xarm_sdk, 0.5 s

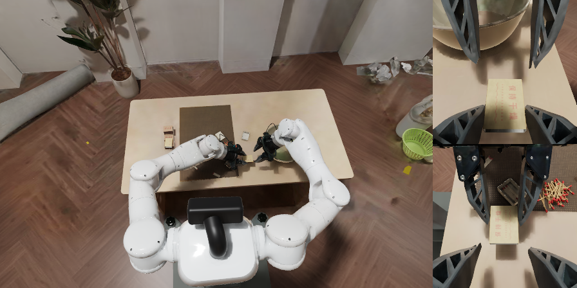R 460 -205 98, -2 50 -87, 100 5 1, 50. L 456 -153 69, 5 -74 -67, -100 -7 0, 37. Camera -118 -1 1262, 49 -1 -87, -3 -100 -1
right.set_servo_cartesian([459.6, -204.9, 97.9, 179.5, -30.0, 93.0])
right.set_gripper_position(496)
left.set_servo_cartesian([456.5, -152.6, 68.9, 179.8, -48.1, -86.0])
left.set_gripper_position(365)

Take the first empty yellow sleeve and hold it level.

right.set_servo_cartesian([458.7, -189.1, 78.3, 180.0, -30.5, 93.6])
right.set_gripper_position(493)
left.set_servo_cartesian([456.4, -152.4, 68.9, 179.8, -48.1, -85.9])
left.set_gripper_position(335)
